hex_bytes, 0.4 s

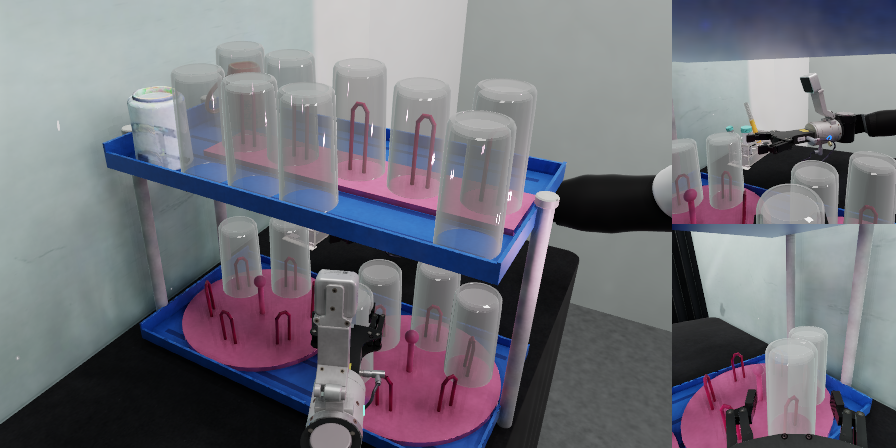R -17 493 875, -94 -1 -33, -33 0 94, 71. L 18 494 645, 10 1 100, 100 0 -10, 52. Camera 631, 0 49 87, 100 0 0

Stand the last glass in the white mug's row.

80080080080080080000E8EA7FC7EF80A8157F56B7
